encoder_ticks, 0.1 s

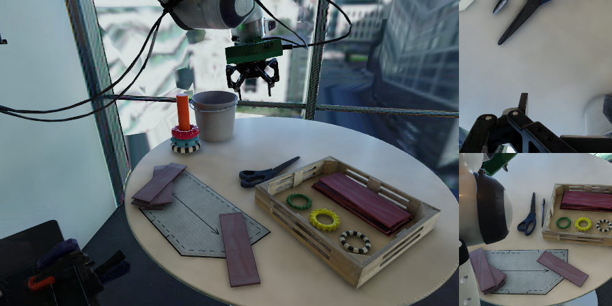R joints 3 38 12 -82 -10 132 -31, 765 160 212, 22 3 -97, -74 65 -15, 80. Camera 202 -431 463, 54 69 -47, 78 -62 -1
2080,2478,2184,1120,1936,3552,1693,80

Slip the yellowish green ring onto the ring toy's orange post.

2035,2466,2203,1091,1964,3554,1625,79
